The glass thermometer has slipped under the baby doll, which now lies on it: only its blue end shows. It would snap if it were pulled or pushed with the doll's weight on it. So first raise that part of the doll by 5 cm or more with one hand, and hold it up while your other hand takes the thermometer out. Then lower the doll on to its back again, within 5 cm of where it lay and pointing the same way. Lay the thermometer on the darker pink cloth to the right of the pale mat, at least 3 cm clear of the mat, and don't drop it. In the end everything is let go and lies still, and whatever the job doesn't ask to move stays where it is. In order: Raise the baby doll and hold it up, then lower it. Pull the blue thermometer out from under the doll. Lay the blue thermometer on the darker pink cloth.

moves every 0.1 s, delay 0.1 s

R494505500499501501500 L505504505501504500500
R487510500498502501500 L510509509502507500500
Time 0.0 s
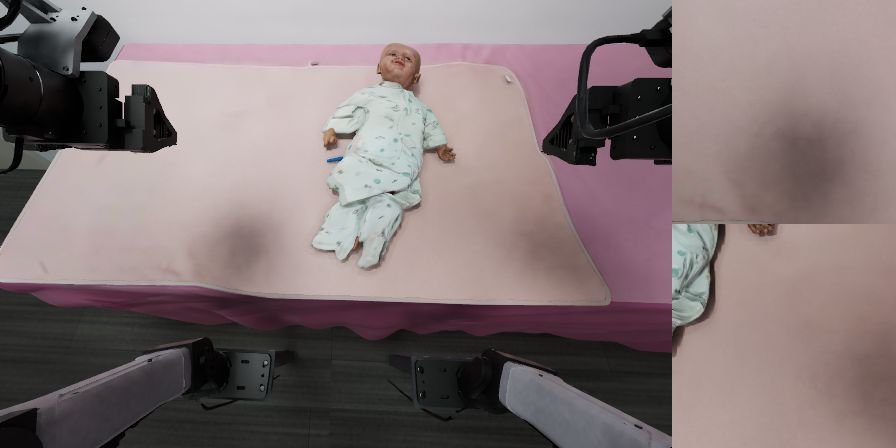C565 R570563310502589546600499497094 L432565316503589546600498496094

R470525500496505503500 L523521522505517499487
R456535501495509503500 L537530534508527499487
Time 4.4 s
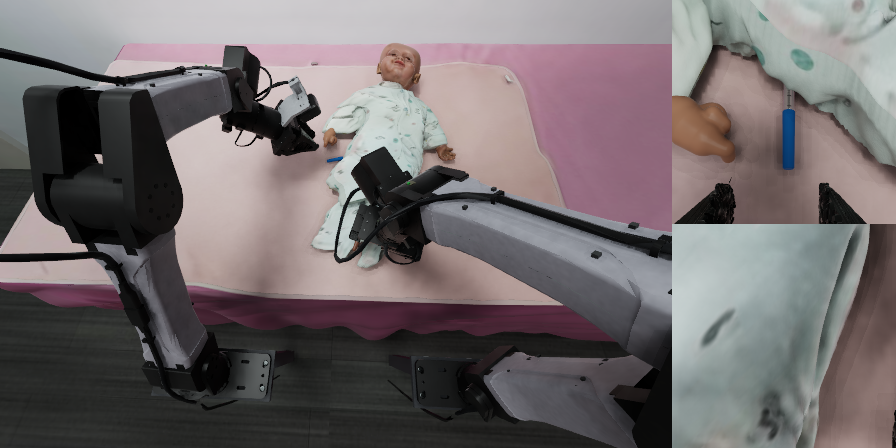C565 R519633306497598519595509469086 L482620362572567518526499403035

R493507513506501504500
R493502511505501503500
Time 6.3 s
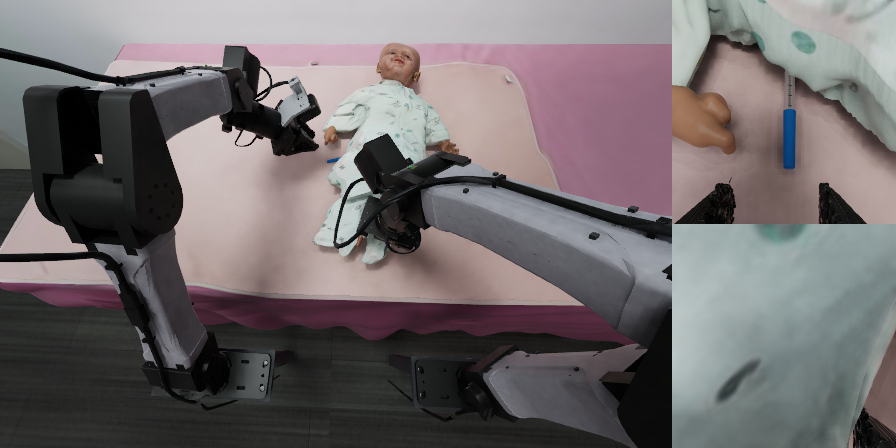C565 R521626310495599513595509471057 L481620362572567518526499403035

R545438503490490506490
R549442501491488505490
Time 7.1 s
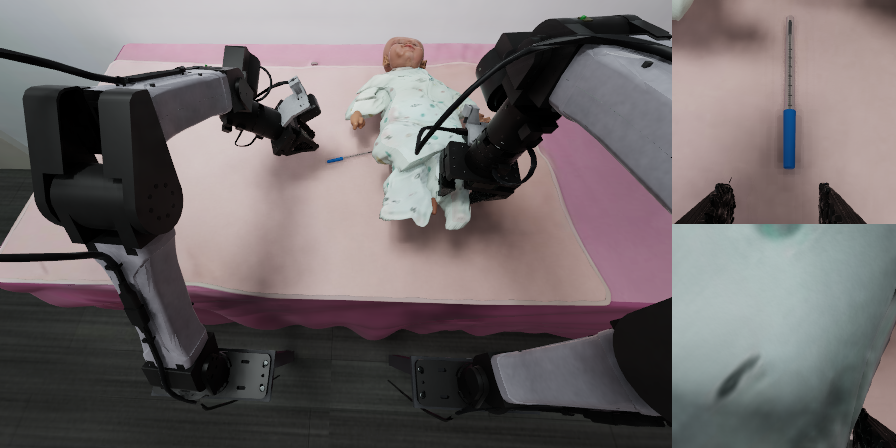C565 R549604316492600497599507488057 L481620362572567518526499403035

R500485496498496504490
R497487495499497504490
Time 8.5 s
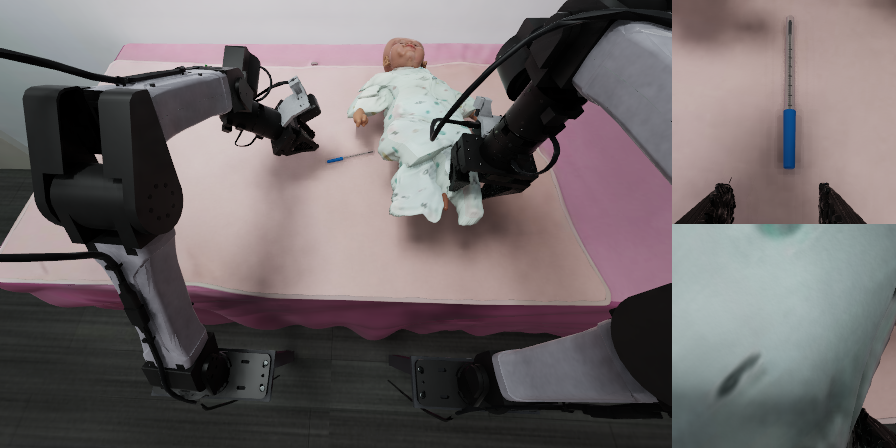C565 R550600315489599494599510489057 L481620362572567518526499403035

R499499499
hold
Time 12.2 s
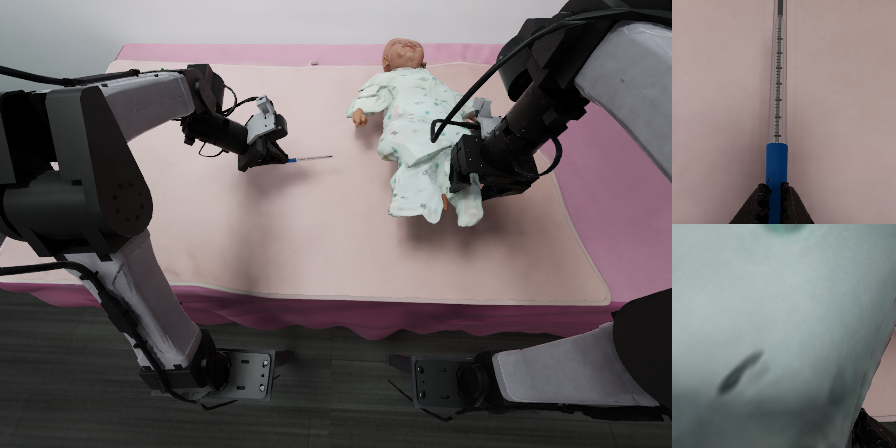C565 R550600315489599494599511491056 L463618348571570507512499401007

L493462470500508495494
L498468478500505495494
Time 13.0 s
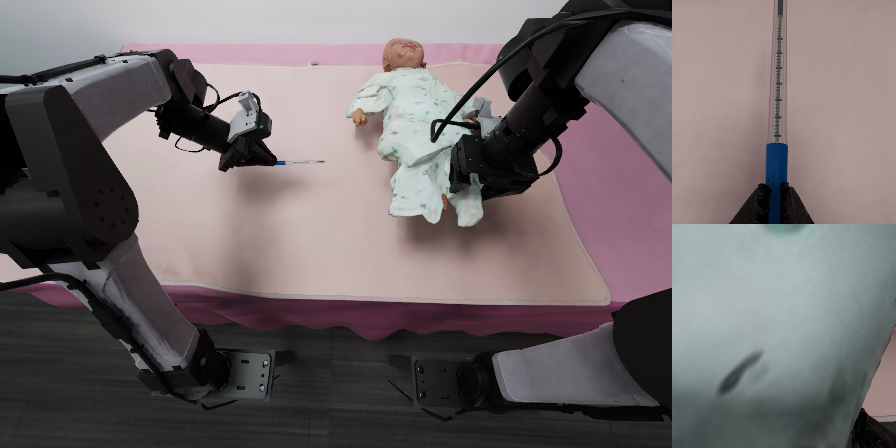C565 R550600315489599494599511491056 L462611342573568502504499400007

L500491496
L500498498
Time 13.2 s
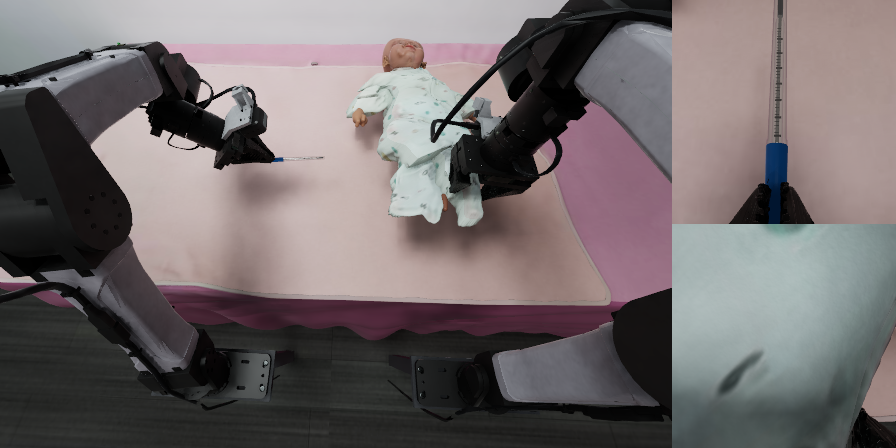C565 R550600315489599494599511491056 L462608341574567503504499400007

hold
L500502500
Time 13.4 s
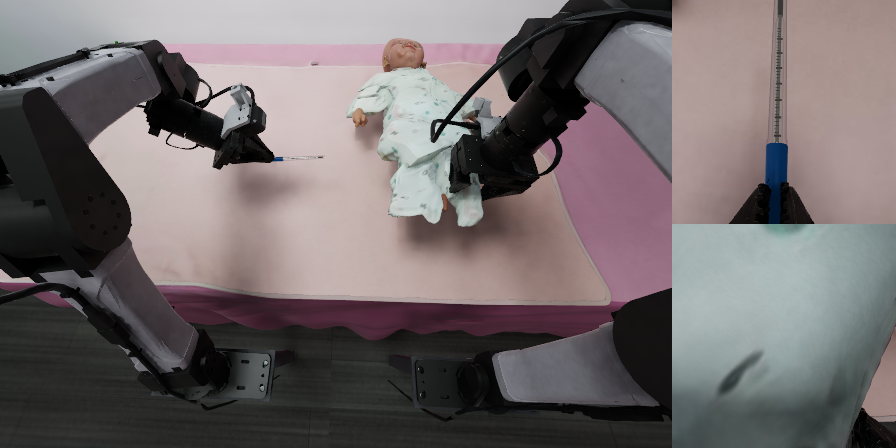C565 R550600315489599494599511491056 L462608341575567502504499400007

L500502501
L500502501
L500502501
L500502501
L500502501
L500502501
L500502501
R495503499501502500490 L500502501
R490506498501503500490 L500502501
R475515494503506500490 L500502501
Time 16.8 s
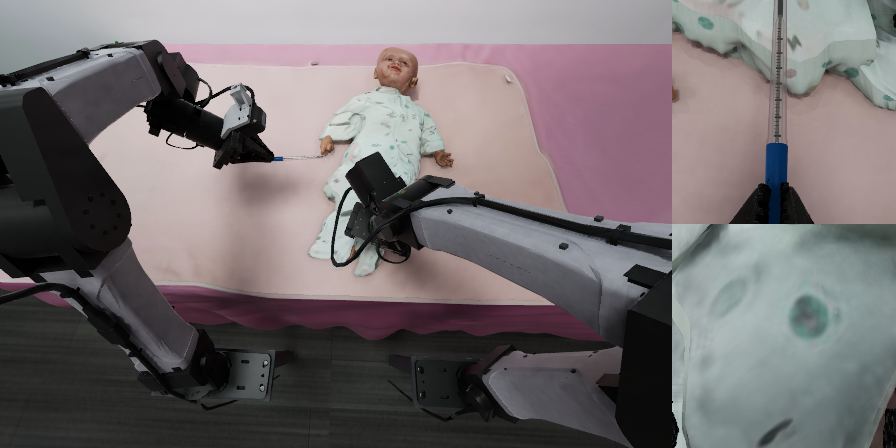C565 R515634311495596527594514469079 L462608341575567503504499400007

R503446495
R496436503502488498500
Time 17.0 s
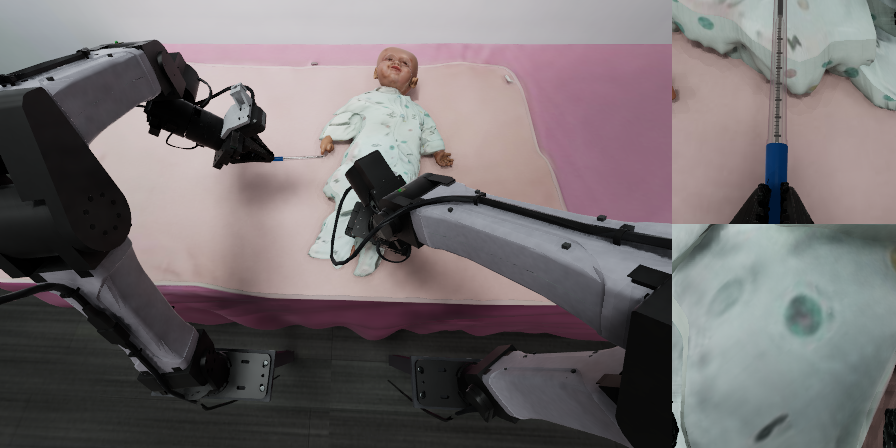C565 R515630311496597526594513469079 L462608341575567503504499400007

R492439507505477496500
R489457508506465493500
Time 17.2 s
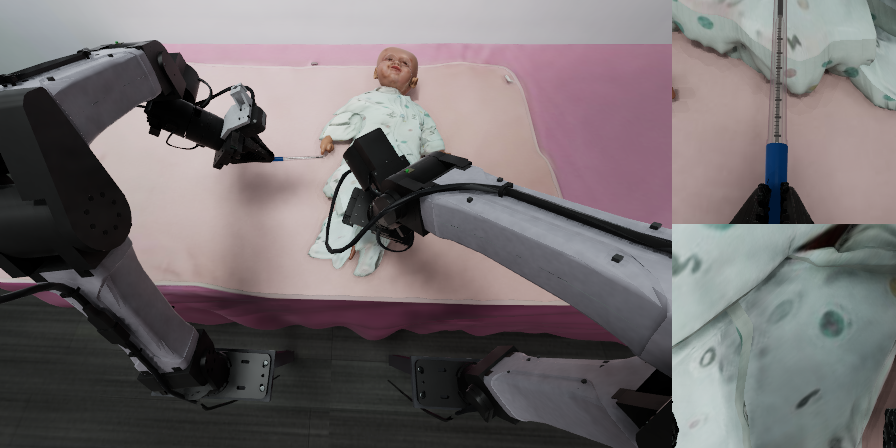C565 R512620315492594532595517475079 L462608341575567502504499400007

R488471509507457491500
R485475513509453493494
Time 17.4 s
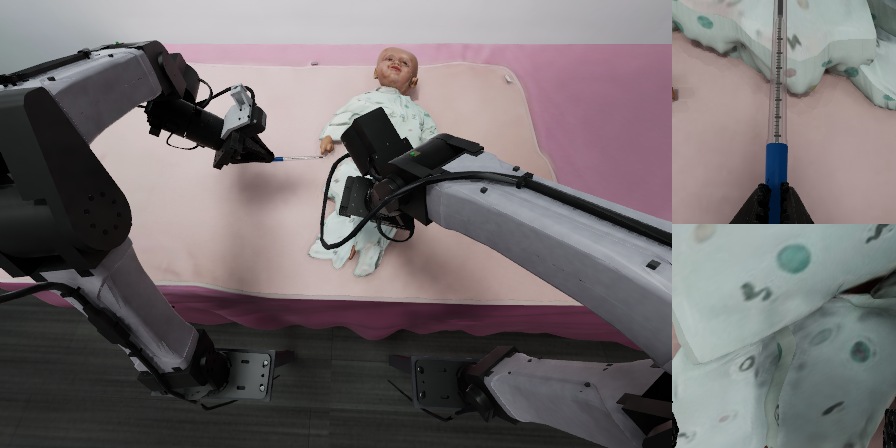C565 R511616317491594534599512493079 L462608341575567502504499400007

R478474517510450496494
R472472522512447501494
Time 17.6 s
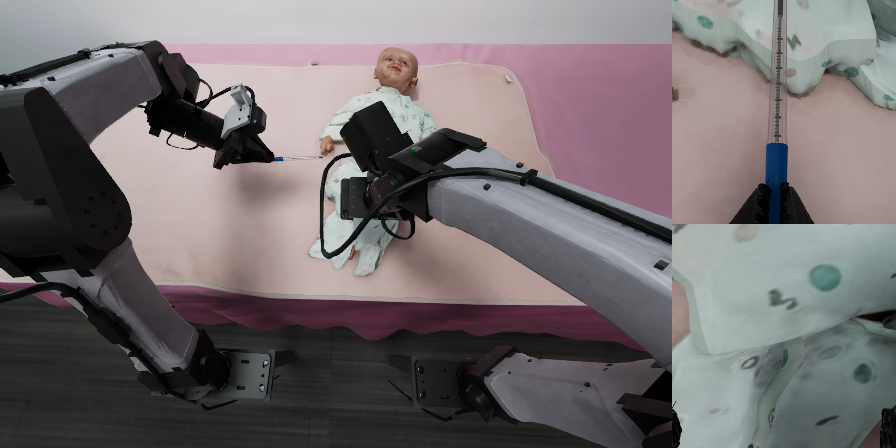C565 R510614319488593535599508515074 L462608341575567502504499400007

R468472526513446504500
R467473526513445506500
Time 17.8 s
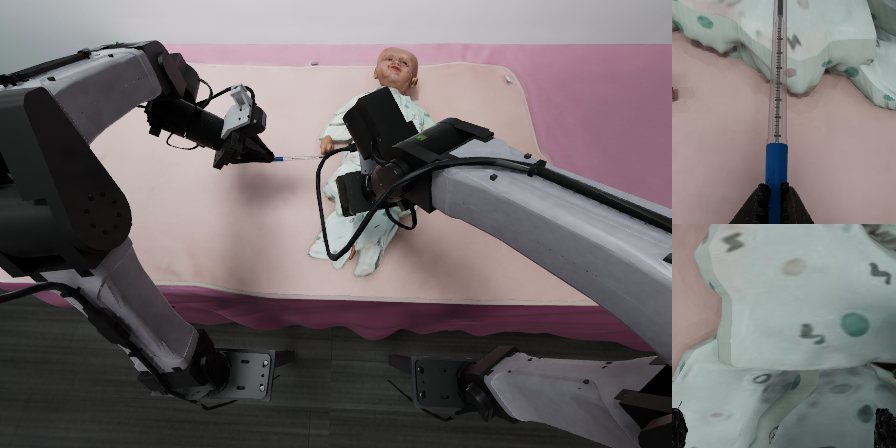C565 R507611324480591536593506537071 L462608341575567502504499400007

R463473525513444508500
R462471524513444511495
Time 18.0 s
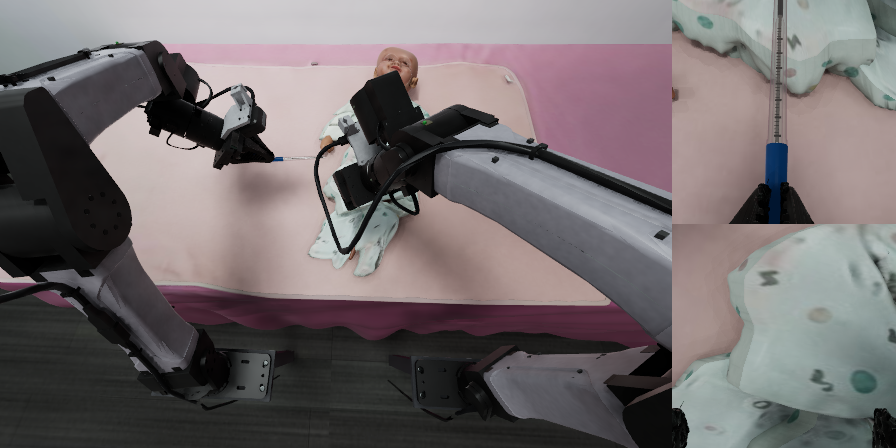C565 R504609328470589535582505558071 L462608341575567502504499400007

R461469522513443513495
R461468519512443515495
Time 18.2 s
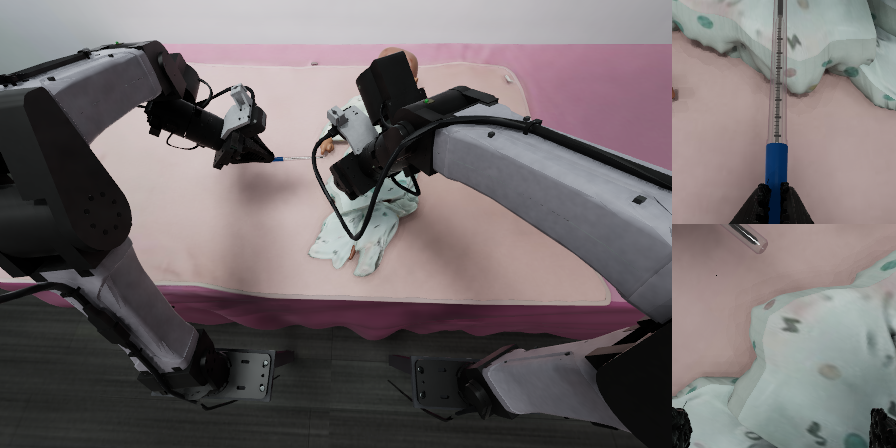C565 R499607334459586531565503576067 L462608341575567502504499400007

R462469514510442516500
R466472506506445516500
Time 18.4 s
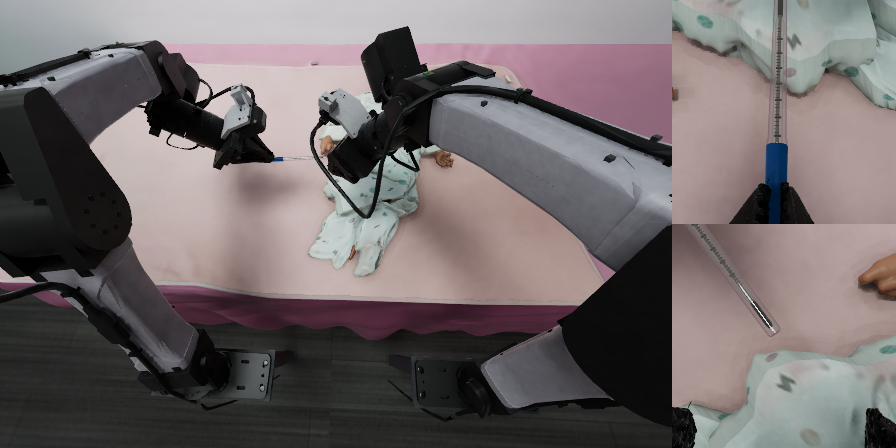C565 R494603341448581526545500589065 L462608341575567502504499400007

R470475499503448516500
R477480489499458514500
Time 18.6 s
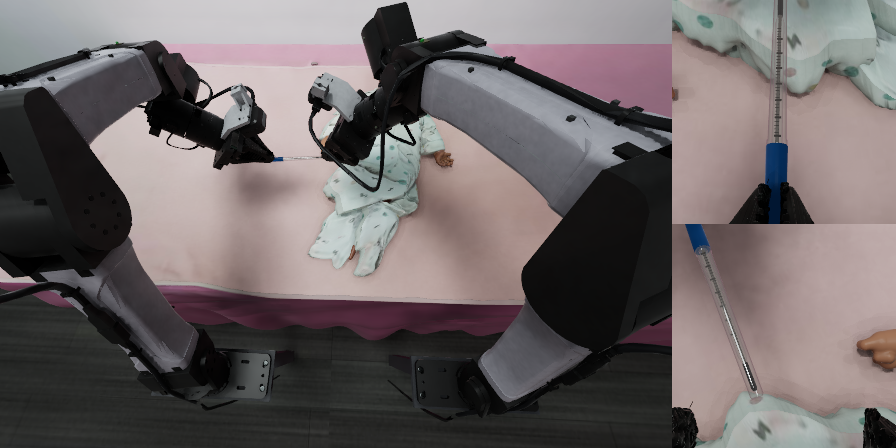C565 R490600347439578517523497597065 L462608341575567502504499400007

R483483482496467513500
R490486475494478510500
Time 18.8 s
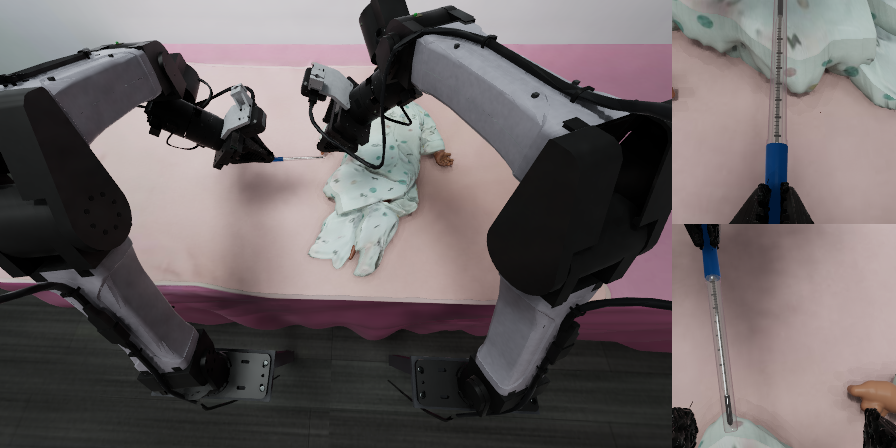C565 R487599348435576508507496600065 L462608341575567502504499400007

R494486476494485508500
R496487479494490507500
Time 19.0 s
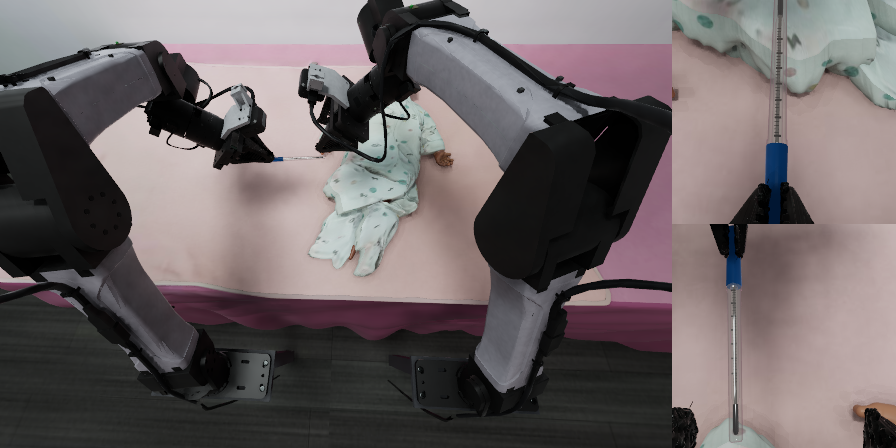C565 R486599347434575503500496600065 L462608341575567502504499400007

R496487483494493507500
R496488486494495507500
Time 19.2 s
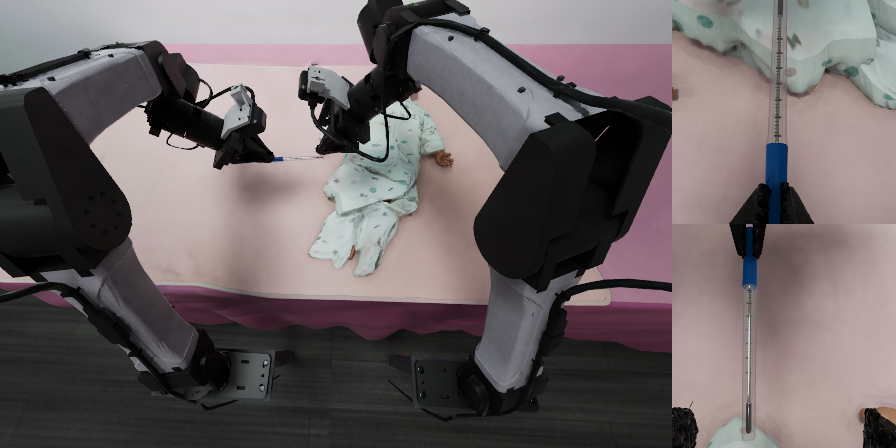C565 R486599346434575502498495600065 L462608341575567502504499400007

R496489487494496507500
R497490488494496506500
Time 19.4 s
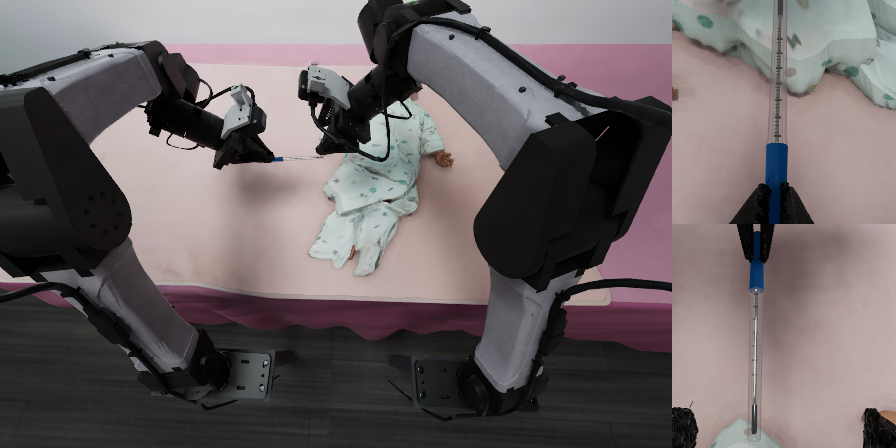C565 R486598345432574500496496600065 L462608341575567502504499400007

R497493490495497505500
R497496493496498504500
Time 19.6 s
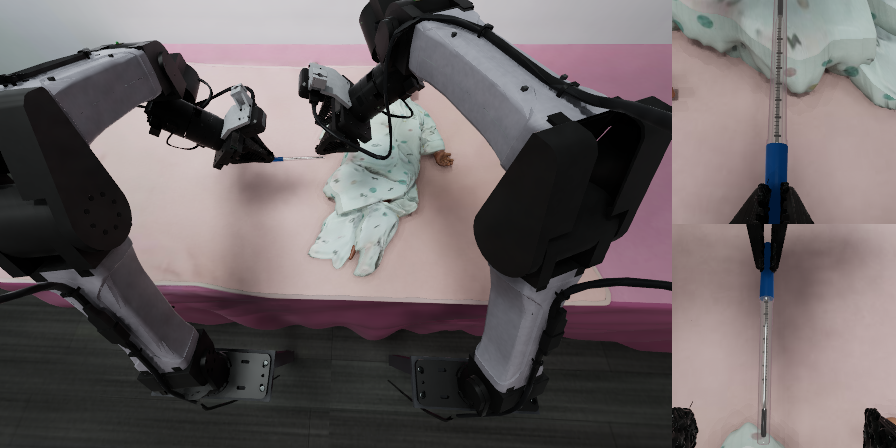C565 R486596344431572498495498600065 L462608341575567502504499400007

R498499495497499502500
R499500498
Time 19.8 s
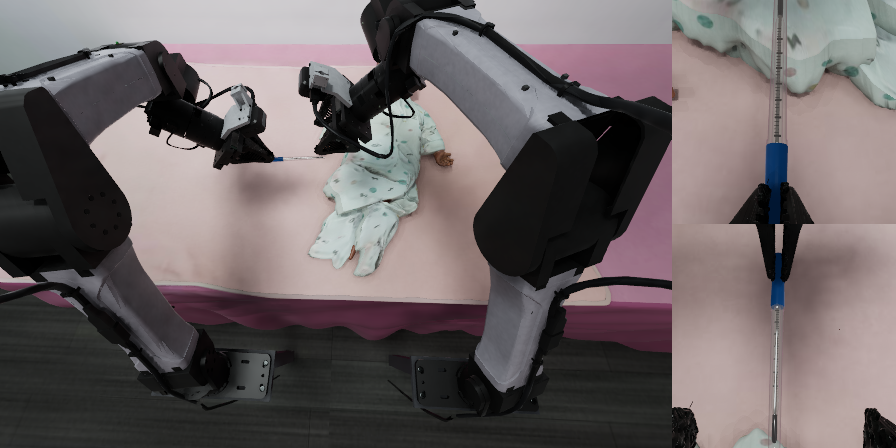C565 R485596343429571495494500600065 L462608341575567502504499400007

hold
hold
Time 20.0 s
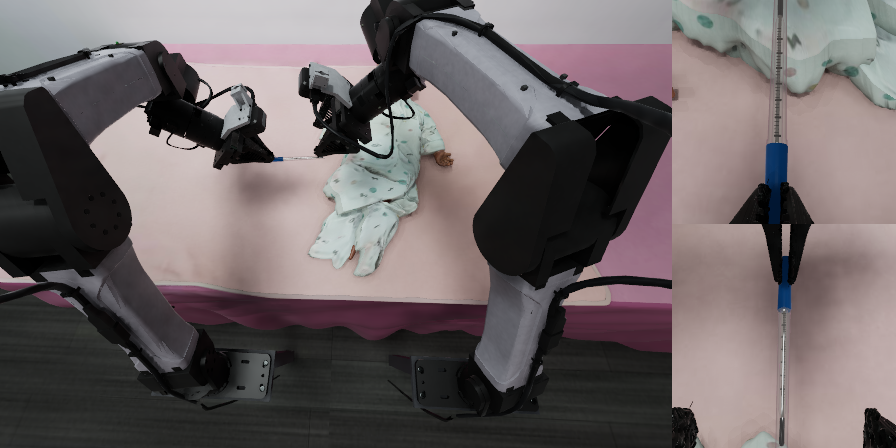C565 R485596342429570494494502600065 L462608341575567502504499400007

hold
hold
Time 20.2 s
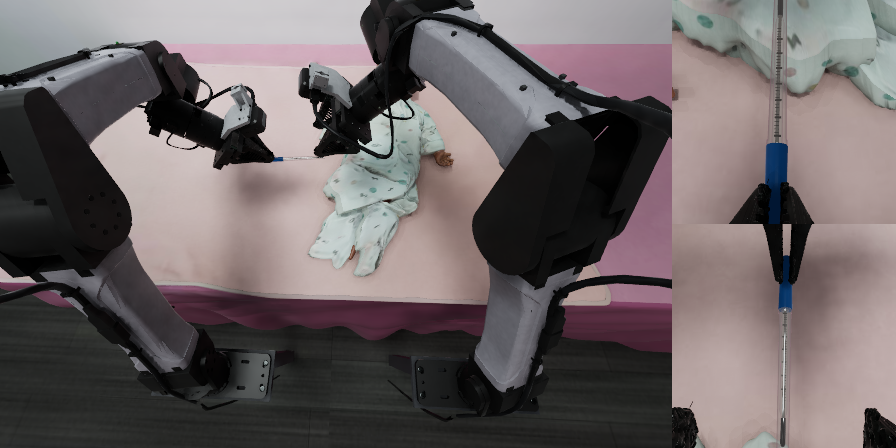C565 R485596342429570495494501600065 L462608341575567502504499400007

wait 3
R489508500501501500494
R479517500501501500494
R474526499500501500488
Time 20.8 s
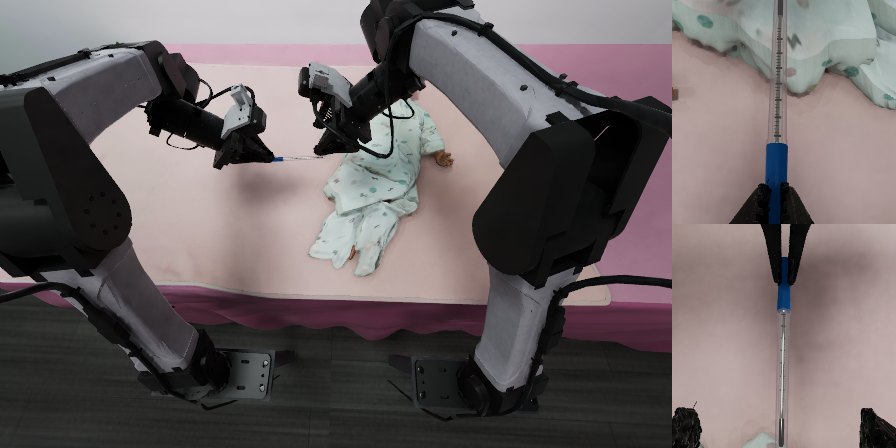C565 R484597343429570495495501600059 L462608341575567502504499400007

R471532498500500499488
R477531499500501499488
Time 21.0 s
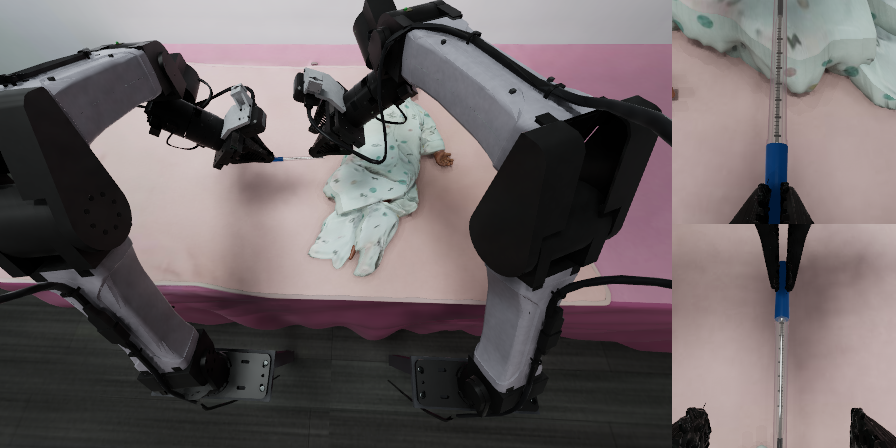C565 R480600342429570494493502600049 L462608341575567502504499400007

R485528502501502499488
R493522503501502498490
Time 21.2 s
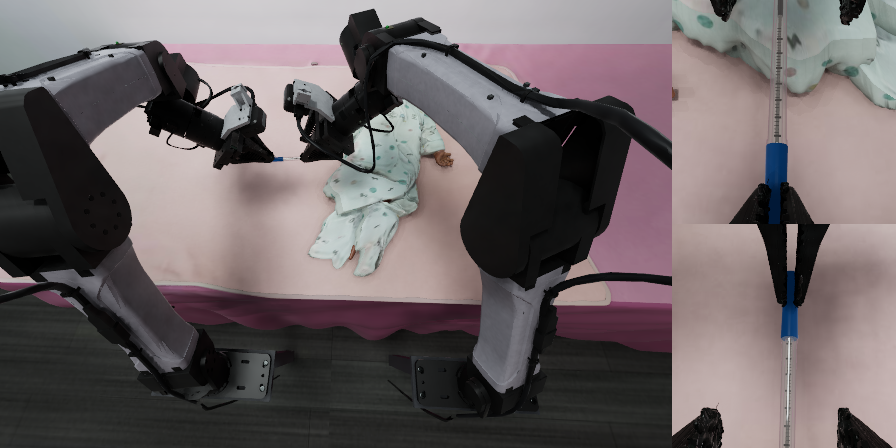C565 R477604341428570493493503600040 L462608341575567502504499400007

R496517504502502498495
R496513503502502498495
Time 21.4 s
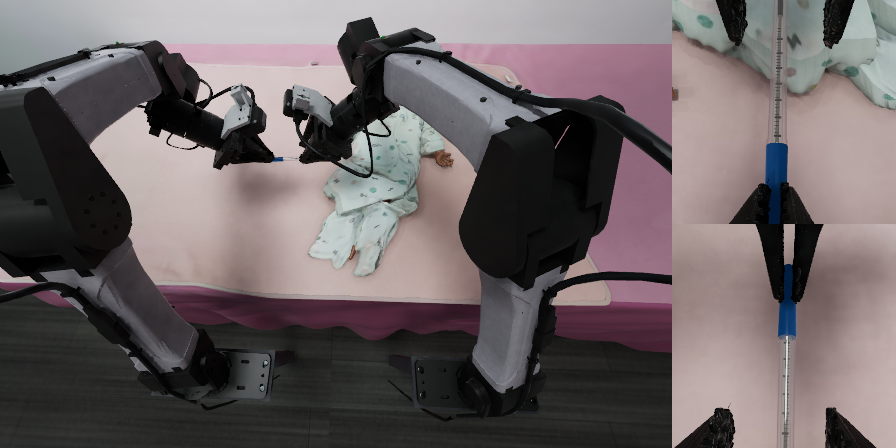C565 R477605342428569494494502600036 L462608341575567502504499400007

R497513501
R498511500501501498492
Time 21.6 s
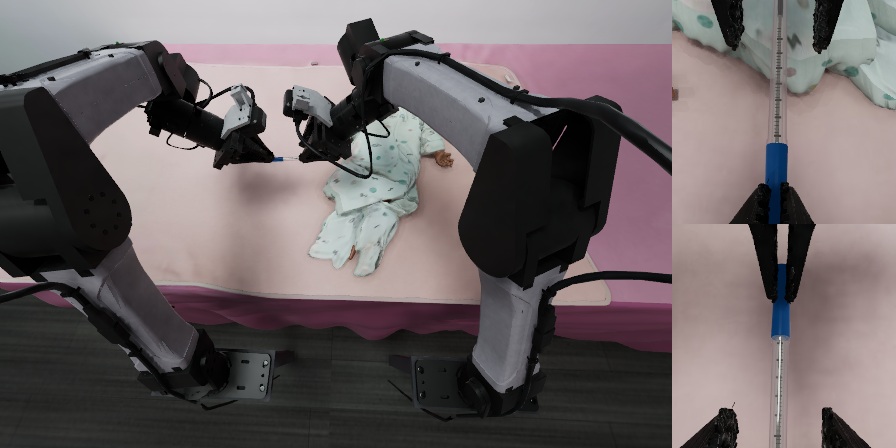C565 R477606342428569495494501600032 L462608341575567502504499400007

R498511499500501497493
R498511499500501497490
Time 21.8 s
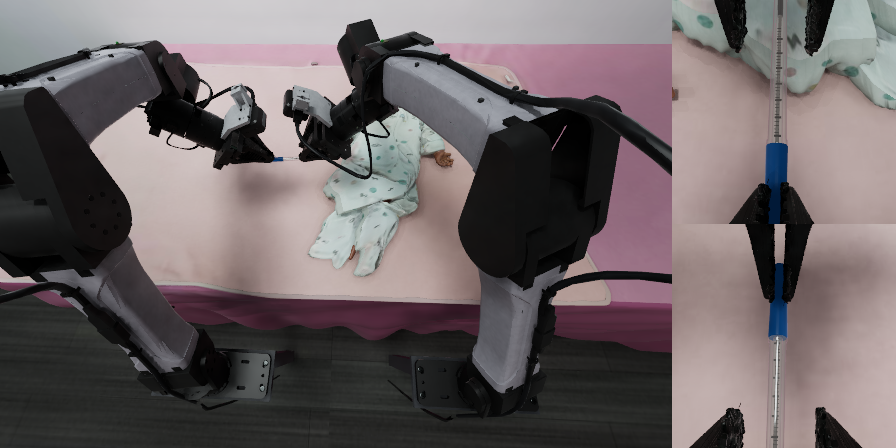C565 R477606343428569495494501600026 L462608341575567502504499400007

R498511499500501497493
R498510498500501498488
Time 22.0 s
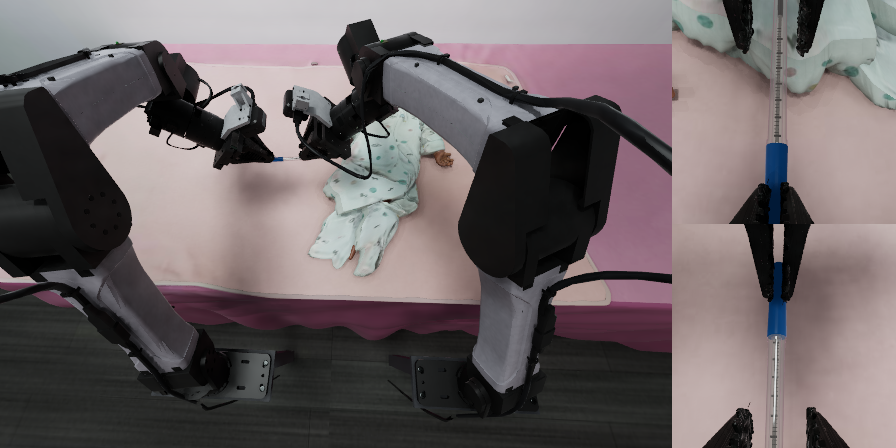C565 R477606343428570495494501600020 L462608341575567502504499400007

R498507499500500498489
R499502500501500499491
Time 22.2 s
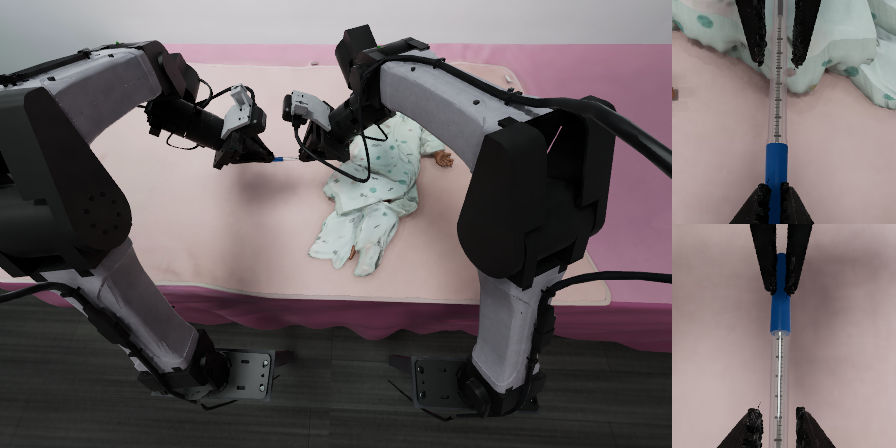C565 R477608342429571495495502600010 L462608341574567502504499400007

R500499501501500500494
R500499500500500500495
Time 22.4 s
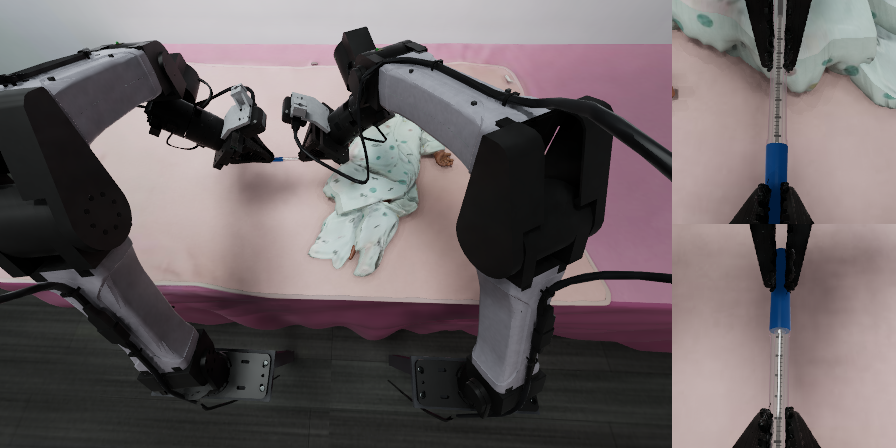C565 R477609342429571495495501600007 L462608341574567502504499400007

R500499500500500500495
R500499500500500500495
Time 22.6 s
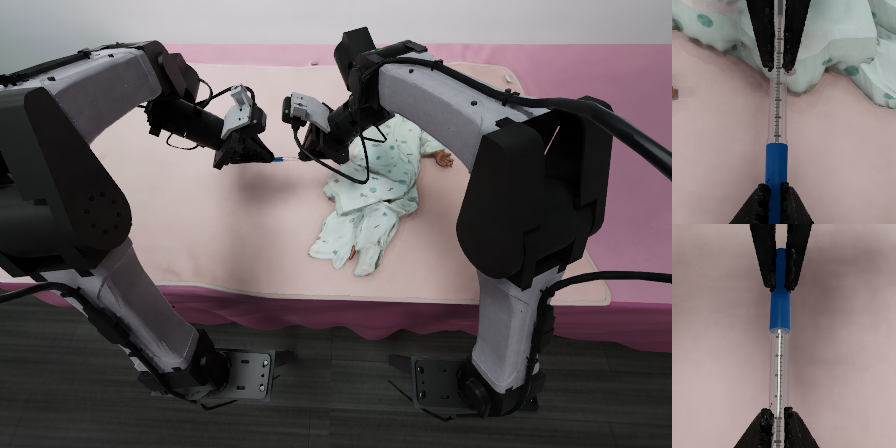C565 R477609342429571495495501600007 L462608341574567502504499400007

R500499500500500500504
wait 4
L500499500500500500534
L500500500500500500534
L500499500500500500522
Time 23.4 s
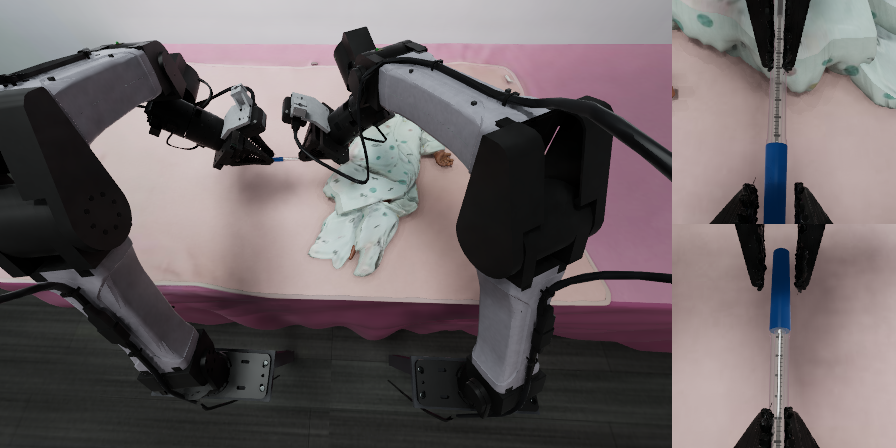C565 R477609342430571496495501600007 L462608341574567502504499400039

hold
hold
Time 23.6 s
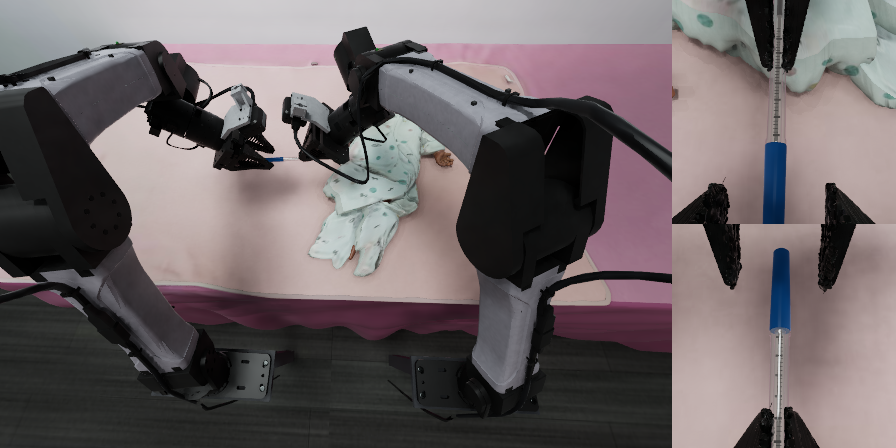C565 R477609342430571496495501600007 L462608341574567502504499400039

hold
L494495499
L488490499
R507498499 L472476495500496501509
R515497499 L456466490500492502509
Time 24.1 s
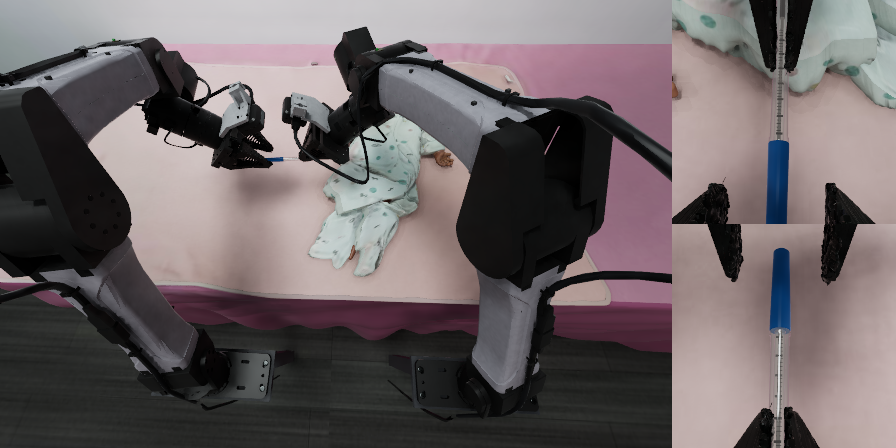C565 R477609342430571496495501600007 L459606342574567504506500400043

R536497498500502500500 L446460481499486504513
R555495496500504500500 L444455474499482506509
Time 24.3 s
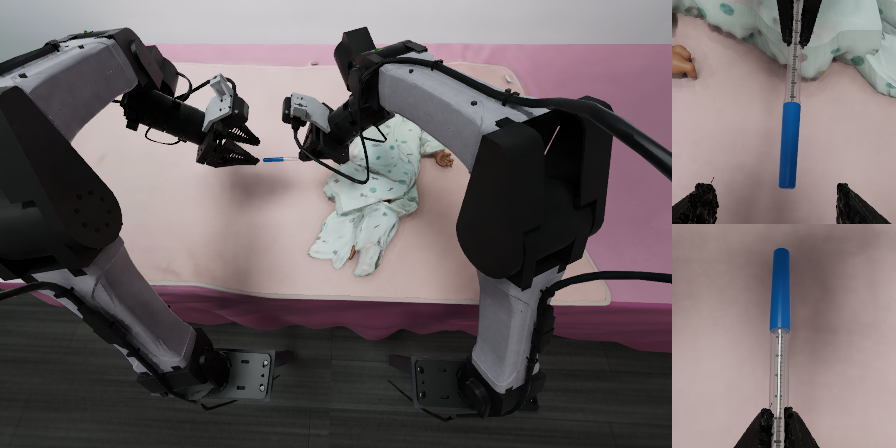C565 R478610342430571495495501600007 L450603342574567509514497401052

R578492496501512501500 L459456474500486507507
R587481497503517503500 L473461477501489506500
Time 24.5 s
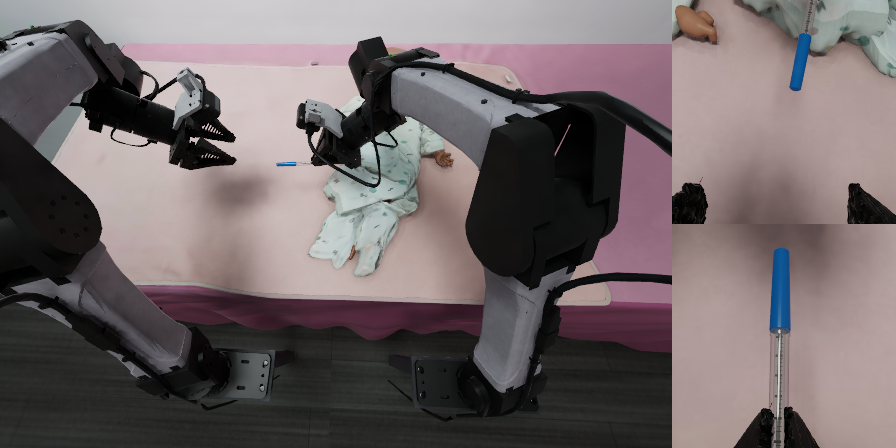C565 R490614342432573496501506600007 L441597339570569517524499403057

R587475497506523503500 L488476483499494504500
R584475501509526503500 L495485488498497503500
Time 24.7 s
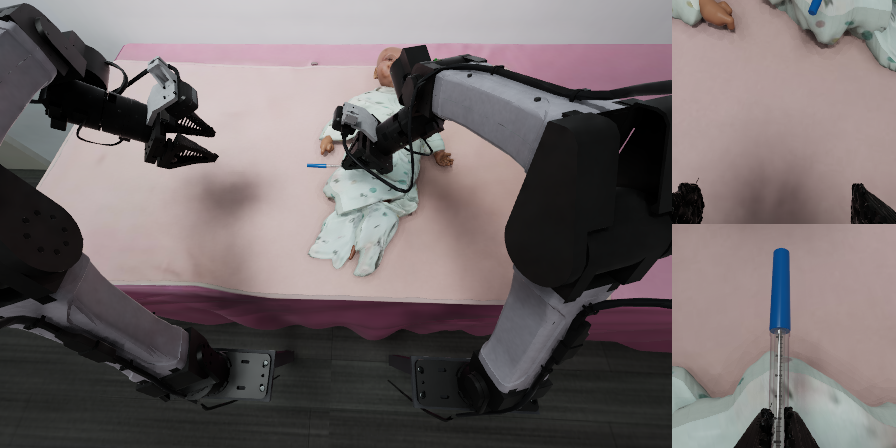C565 R506612341432573504514508599007 L439594337569570519527499404059

R582481501509529502500 L497489490499499503500
R584485504507531502500 L497488492
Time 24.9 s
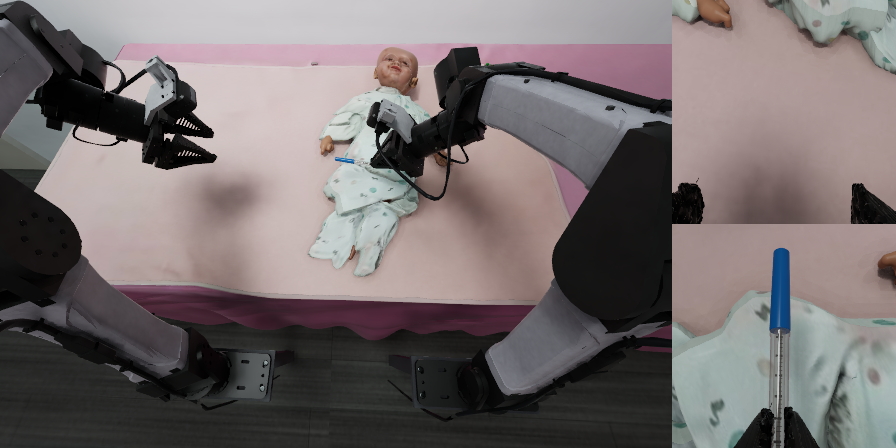C565 R519610340433573516529506595007 L439594336569570518528498404059

R587488505507533501500 L497488493
R589490505506533499500 L498488493
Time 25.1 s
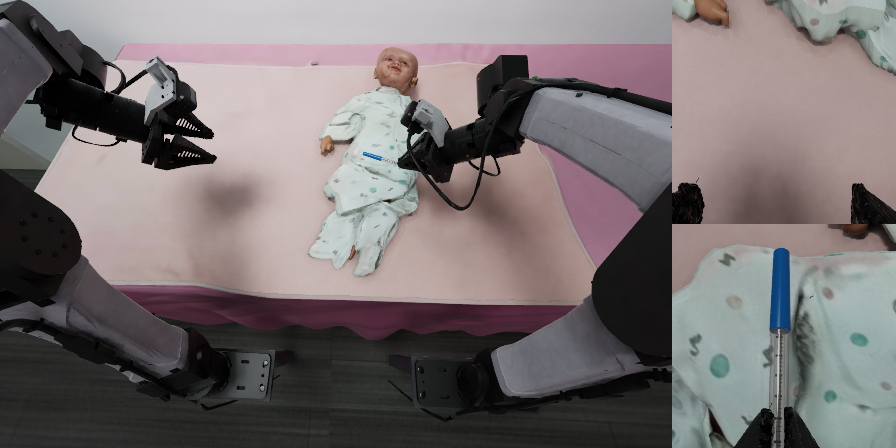C565 R534610340436572528546506589007 L439594336568571518528497404059

R589492502506533498500 L498489494
R589493501506532498500 L498490495
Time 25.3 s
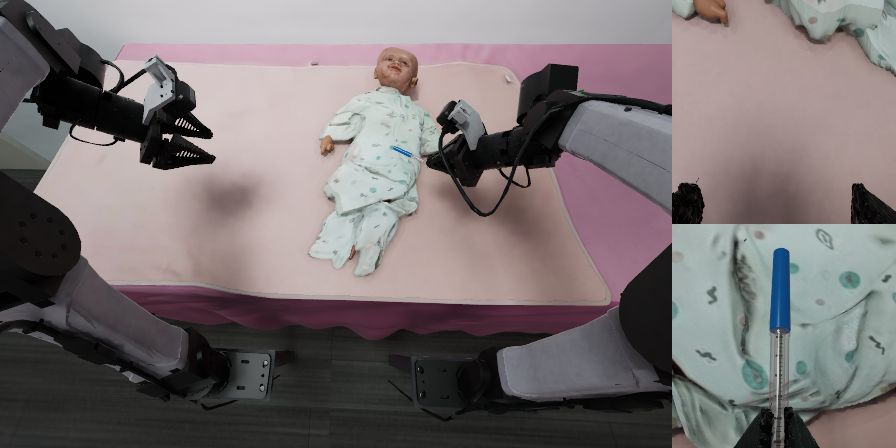C565 R548610340443572539561506579007 L439592335568571518528498404059

R589495498505532498500 L499494497
R590497496505532497500
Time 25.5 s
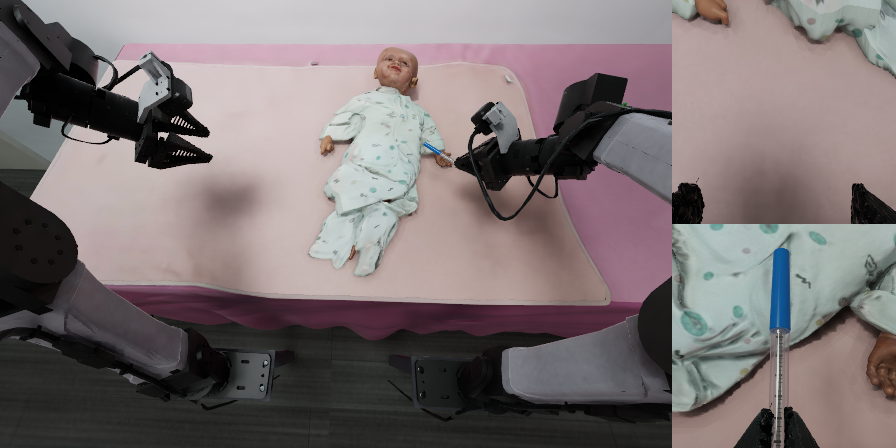C565 R563611340450572549574506567007 L438590334567572519528499404059

R589498495505531497500
R589499494504531496500
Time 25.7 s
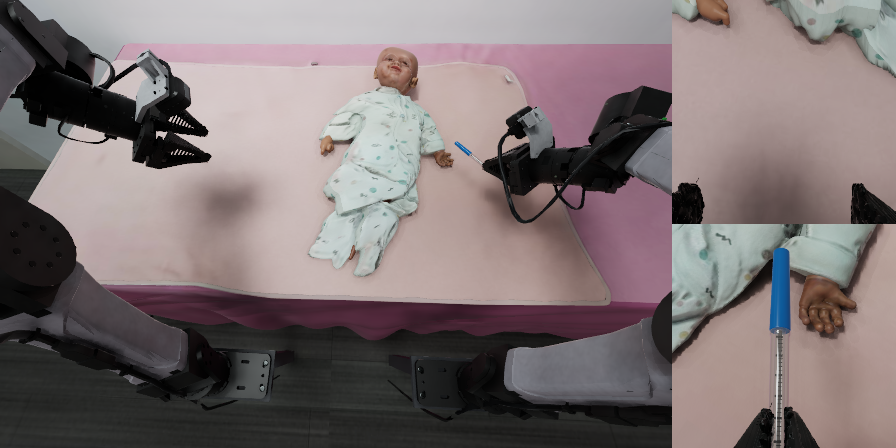C565 R577612339460572557585506553007 L438590334567572519528499404059

R590502493504530496500
R591507492503530496500
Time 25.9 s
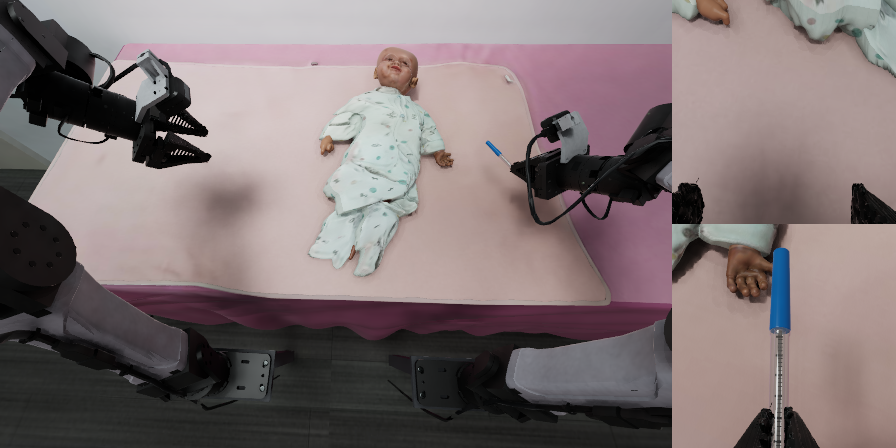C565 R591612338470571563592504539007 L438590334567572519528499404059

R593513491502530497500
R595512492502530497500
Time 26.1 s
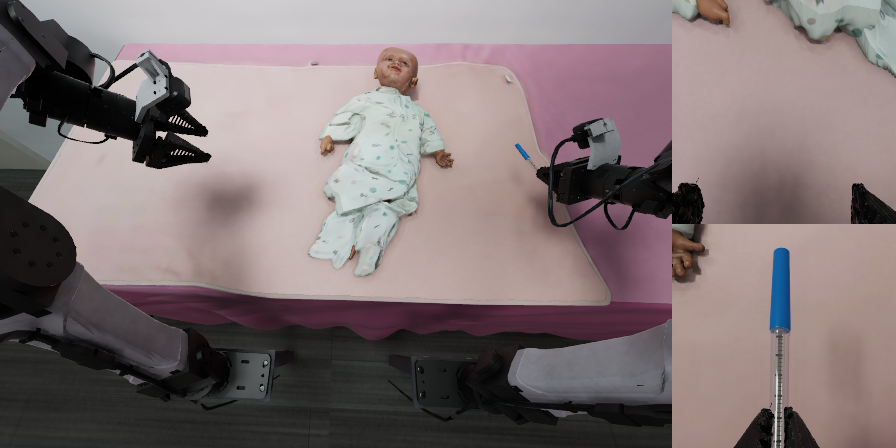C565 R604616335480572566597506524007 L438590334567572519528499404059

R597507494503530495500
R600503495504531493500
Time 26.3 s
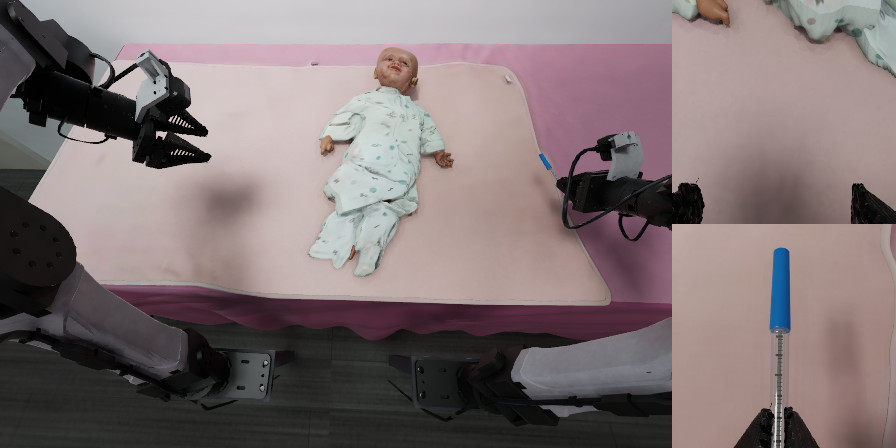C565 R618620333489573567599507508007 L438590334567572519528499404059

R597502494504530493500
R594504493503529494500
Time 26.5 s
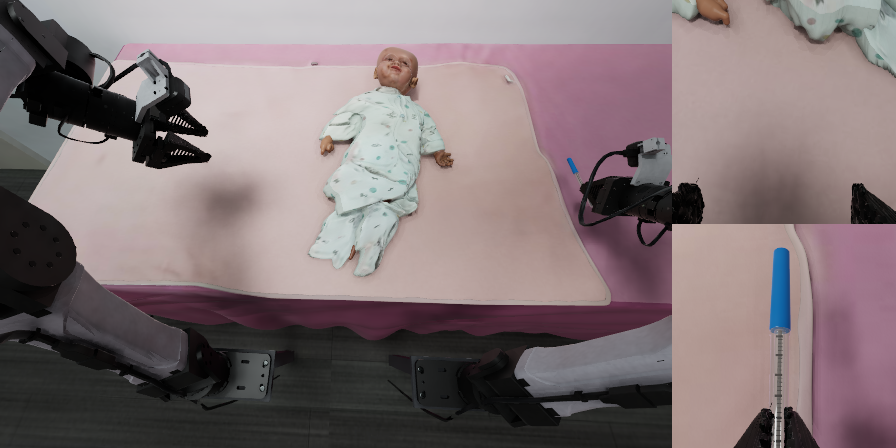C565 R631622332500573568600506493007 L438590334567572519528499404059

R578514493503523494500
R564524493503517494500
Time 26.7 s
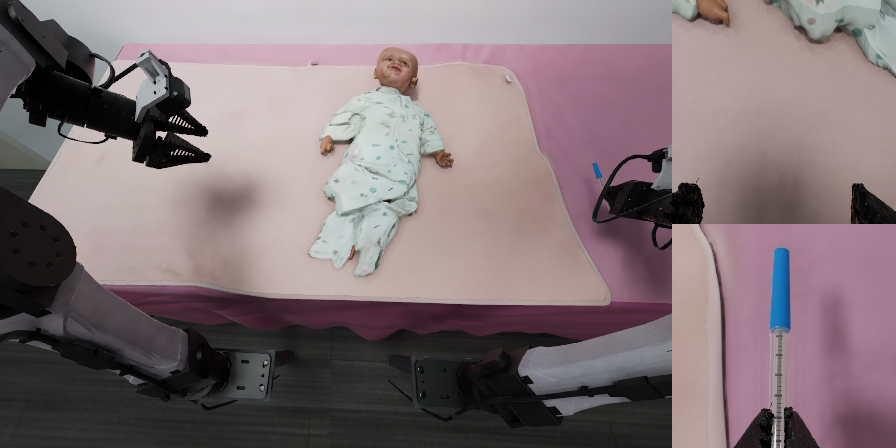C565 R644625331509573567598505481007 L438590334567572519528499404059

R543530494502510494500
R533529497502506494500
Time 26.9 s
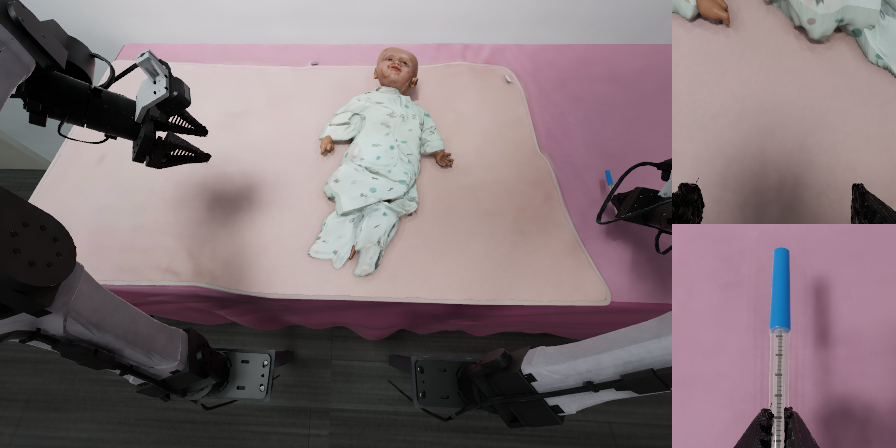C565 R648633329512574566597507475007 L438590334567572519528499404059

R526515499503504492500
R522505501504503492500
